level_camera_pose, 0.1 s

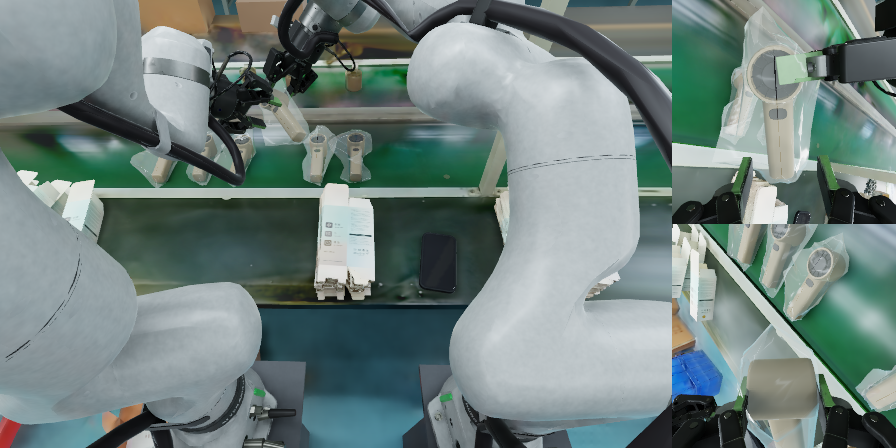R -163 501 765, -62 73 -29, 59 68 44, 52. L -165 478 665, 56 65 51, 65 -73 20, 55. Camera 717, -2 80 59, 100 3 0
R459625441438573471559568544052 L459620416556565551565427520055

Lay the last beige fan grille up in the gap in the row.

R459625441438573471559568544011 L465628421554565553566428522055
